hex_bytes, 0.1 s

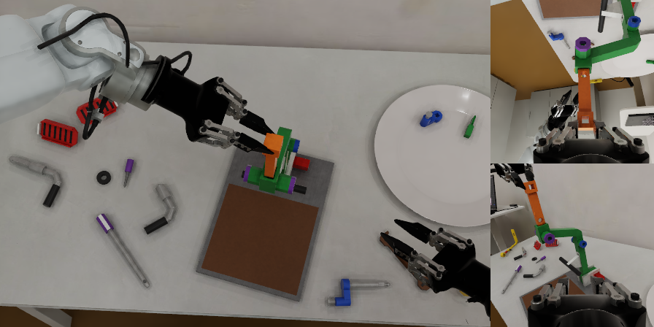R 231 872 287, -68 36 64, 72 16 67, 35. L 33 734 370, 83 50 -24, 27 -1 96, 24. Camera 1092, 0 91 42, 100 0 0

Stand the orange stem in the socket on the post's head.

80080080080080080097681D8018127FA7F57FCFFF
